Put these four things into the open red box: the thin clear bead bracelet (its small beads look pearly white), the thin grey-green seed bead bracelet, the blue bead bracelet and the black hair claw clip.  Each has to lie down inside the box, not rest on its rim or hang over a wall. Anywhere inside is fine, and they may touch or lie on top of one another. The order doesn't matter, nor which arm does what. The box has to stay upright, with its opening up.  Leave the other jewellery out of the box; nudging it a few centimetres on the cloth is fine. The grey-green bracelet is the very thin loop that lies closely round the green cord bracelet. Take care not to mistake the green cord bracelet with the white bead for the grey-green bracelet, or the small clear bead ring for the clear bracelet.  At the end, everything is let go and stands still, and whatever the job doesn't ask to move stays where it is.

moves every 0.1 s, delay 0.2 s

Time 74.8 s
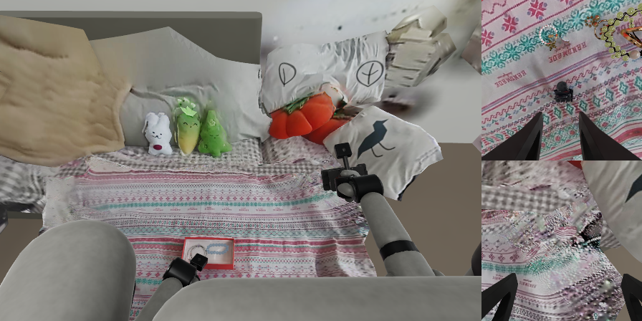C546 R582656385513566574598478503089e574602268 L457711300500600500592500460031e451606240

L501507500
L500507499
L500504500
L500501501
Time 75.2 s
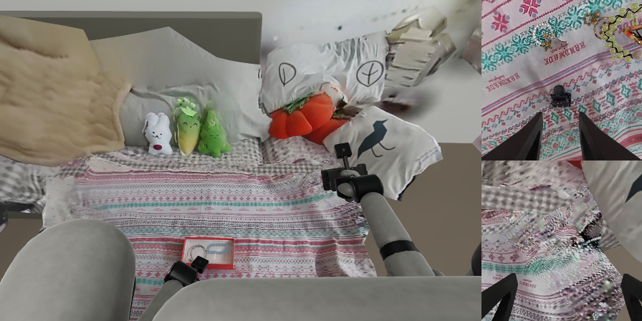C546 R582656385513566574598478503089e574602268 L458714299501600500591499460031e452607241

L500500502
L499500502
hold
hold
hold
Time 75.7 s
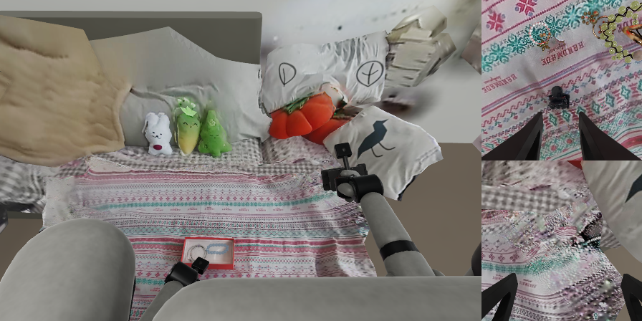C546 R582656385513566574598478503089e574602268 L458714299501600500591499459031e452607241

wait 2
L500503500
L500506500
L501507501
L500507502500499501500
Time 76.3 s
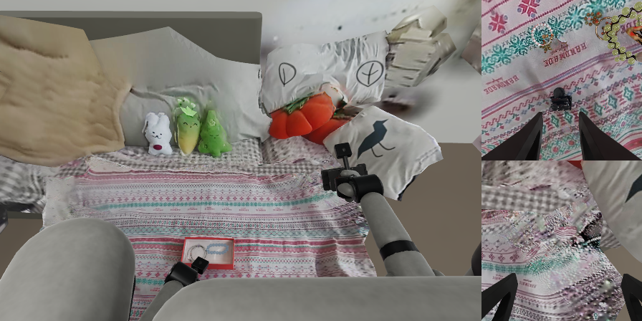C546 R582656385513566574598478503089e574602268 L458715299500600500591500459031e453607242

L500507503
L501507501
L499506501
L497505501
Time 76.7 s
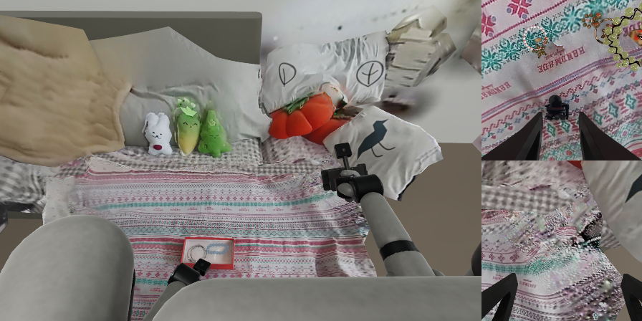C546 R582656385513566574598478503089e574602268 L459718299500600500591500459031e455607244

L499505499
L499503500
L498502502
L498501502
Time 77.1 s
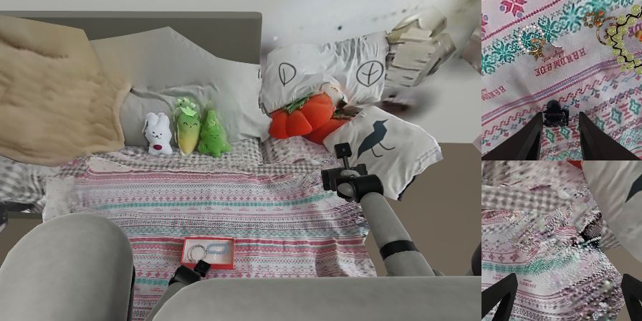C546 R582656385513566574598478503089e574602268 L459720299500600499591500459031e456608245

L498501501500500500468
L498500501500500500468
L498500501500499500480
L499500500500499500480
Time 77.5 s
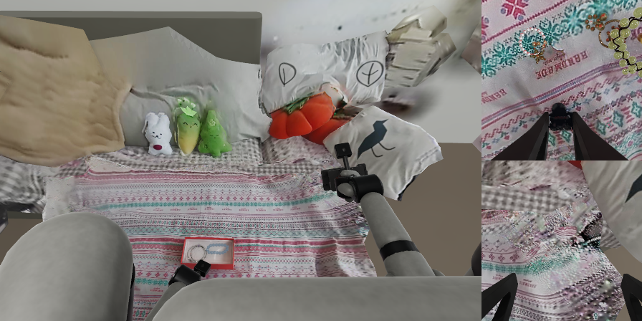C546 R582656385513566574598478503089e574602268 L459721300500600500591500459020e456608246

L499500500500500500480
L499499497
L499497495
L500494496
